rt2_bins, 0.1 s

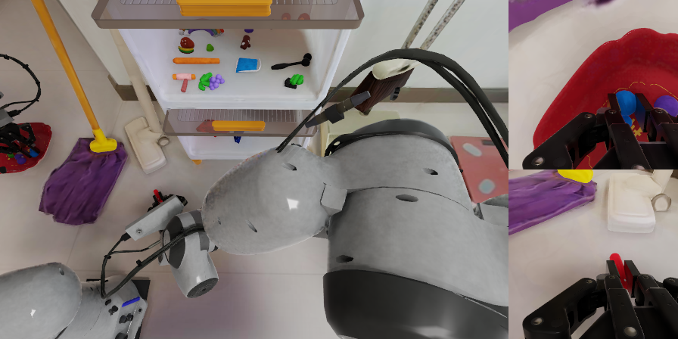R 290 308 33, 71 57 -41, 62 -78 0, 15. L 456 798 20, -19 -17 -97, -68 73 0, 24. Camera 66 3 711, 43 1 -90, 2 -100 -1

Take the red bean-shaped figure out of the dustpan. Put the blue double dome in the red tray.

0 128 128 128 128 128 128 255 128 128 128 128 128 128 255
